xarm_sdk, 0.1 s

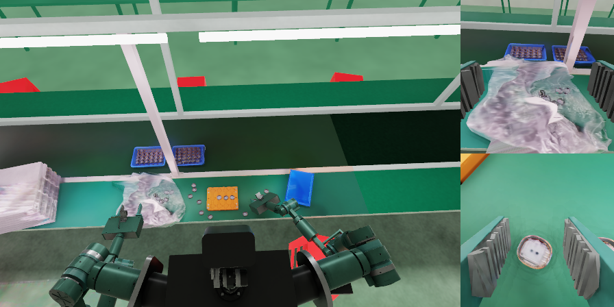R 492 -171 28, 57 32 -75, 49 -87 0, 40. L 363 461 284, 93 -1 -36, 1 -100 4, 80. Camera -137 1 1440, 56 -2 -82, -5 -100 -1
right.set_servo_cartesian([492.2, -171.1, 28.3, 180.0, -41.1, 29.2])
right.set_gripper_position(425)
left.set_servo_cartesian([362.5, 461.2, 284.2, 173.0, -68.9, 6.8])
left.set_gripper_position(850)

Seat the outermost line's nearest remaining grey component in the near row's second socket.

right.set_servo_cartesian([492.2, -171.0, 23.6, 179.8, -41.1, 29.9])
right.set_gripper_position(420)
left.set_servo_cartesian([362.5, 461.2, 284.2, 173.1, -68.9, 6.7])
left.set_gripper_position(842)
